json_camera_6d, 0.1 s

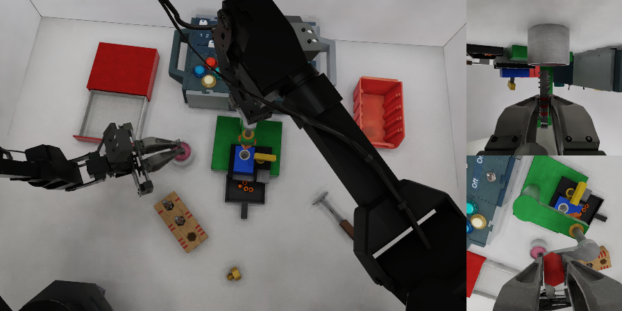R 9 -95 559, -1 30 95, 34 90 -28, 18. L -124 -16 721, 88 -26 40, -38 -89 27, 10. Camera 774, 1 -29 -96
{"right": {"position": [0.009, -0.095, 0.559], "rotation": [0.939, -0.325, 0.111, 0.343, 0.896, -0.280], "gripper": 0.018}, "left": {"position": [-0.124, -0.016, 0.721], "rotation": [-0.288, 0.387, 0.876, -0.380, -0.886, 0.267], "gripper": 0.010}}

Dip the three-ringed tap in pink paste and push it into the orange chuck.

{"right": {"position": [0.011, -0.097, 0.557], "rotation": [0.937, -0.330, 0.114, 0.349, 0.898, -0.269], "gripper": 0.000}, "left": {"position": [-0.127, -0.015, 0.733], "rotation": [-0.281, 0.389, 0.877, -0.385, -0.883, 0.268], "gripper": 0.000}}
